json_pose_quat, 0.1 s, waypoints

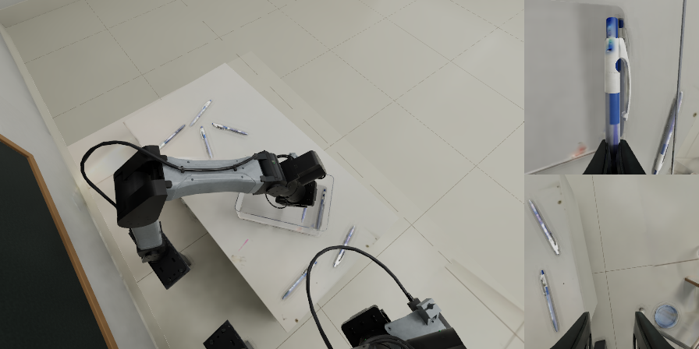R 259 -285 277, 45 -11 -89, -20 -98 2, 28. L 402 -5 102, 39 -26 -88, 48 -76 44, 7. Camera 134 -118 809, 29 33 -90, 75 -67 0
{"right": {"position": [0.259, -0.285, 0.277], "rotation": [0.031, 0.967, -0.098, 0.234], "gripper": 0.028}, "left": {"position": [0.402, -0.005, 0.102], "rotation": [0.190, 0.925, 0.293, 0.150], "gripper": 0.007}}

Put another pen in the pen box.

{"right": {"position": [0.259, -0.285, 0.278], "rotation": [0.032, 0.967, -0.091, 0.234]}, "left": {"position": [0.420, -0.003, 0.121], "rotation": [0.200, 0.910, 0.312, 0.186], "gripper": 0.002}}
